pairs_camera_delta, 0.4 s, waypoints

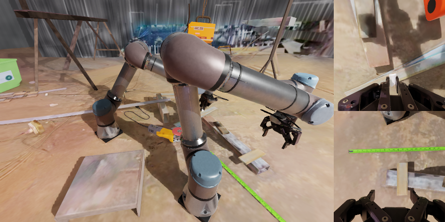R 506 146 691, 0 86 51, -44 -46 77, 87. L 274 -18 1128, -5 69 73, -98 10 -16, 17. Camera 670, 0 -86 -51

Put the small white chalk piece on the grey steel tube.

R: position x=+0 y=+0 z=+0 rotation rx=+0.0 ry=+0.0 rz=+0.1 grip=+1 | L: position x=+63 y=+61 z=-13 rotation rx=-0.1 ry=-0.1 rz=+0.1 grip=-16
